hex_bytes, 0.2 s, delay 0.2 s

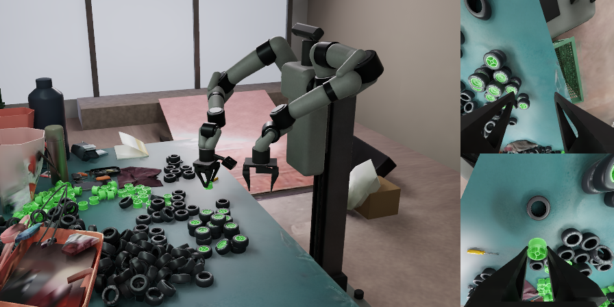R -81 744 1730, 1 100 0, -42 0 -91, 32. L 96 677 1537, 0 100 1, 100 0 -8, 66. Camera 827, 0 34 94, 100 0 0

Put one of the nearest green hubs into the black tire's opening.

83B8078297F78007FEB948008008008008008003EE
